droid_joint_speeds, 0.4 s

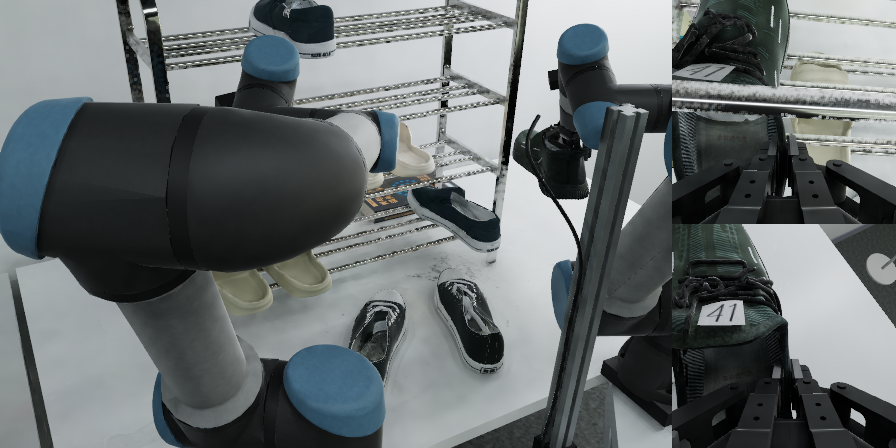R joints -202 -123 139 -134 -108 2, 340 -377 274, 30 -47 -83, -53 -81 26, 5. L joints -213 -115 132 -132 -77 -35, 428 243 284, 47 -4 -88, 6 -100 8, 6. Camera -544 555 787, 79 -37 -49, -42 -91 0

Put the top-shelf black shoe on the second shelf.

[0.00, 0.00, 0.00, 0.00, 0.00, 0.00, 1.00, -0.03, 0.01, 0.02, -0.02, 0.04, 0.01, 0.62]
